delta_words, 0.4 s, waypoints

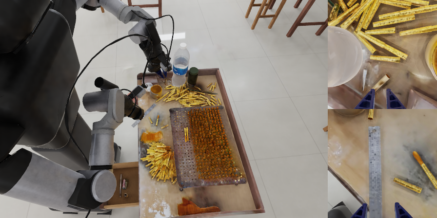R -106 758 448, 33 85 41, 77 0 -63, 29. L 6 760 674, 35 92 -17, -81 20 -55, 14. Camera 825, 0 85 53, 100 0 0

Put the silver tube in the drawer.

R right 2 down 11 away 16 tipaway 0 open 1 L right 12 down 10 away 26 ccw 3 tipright 1 close 1
